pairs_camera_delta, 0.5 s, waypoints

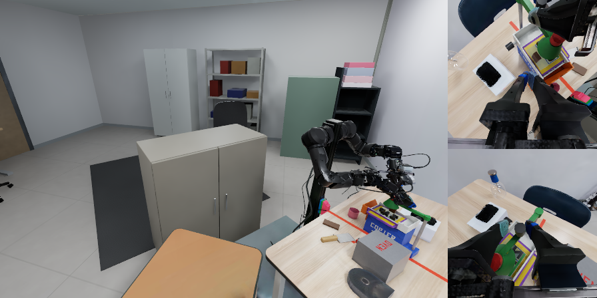R 861 249 964, 81 58 -13, -39 35 -85, 31. L 890 205 1078, -10 95 -29, -99 -6 14, 0. Camera 843, 0 -92 -39

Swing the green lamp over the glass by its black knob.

R: position x=-4 y=+1 z=+1 rotation rx=+0.4 ry=-13.7 rz=-5.5 grip=-1 | L: position x=+0 y=+0 z=+0 rotation rx=+0.3 ry=-0.1 rz=+0.1
